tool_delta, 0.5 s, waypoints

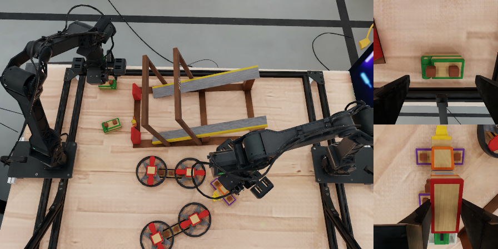R 164 903 228, -2 100 0, -63 -1 78, 31. L -294 958 601, 0 100 0, -100 0 2, 77. Camera 1029, 1 92 40, 100 -1 0

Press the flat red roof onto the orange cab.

R501501496502498499481 L500500500500500500501
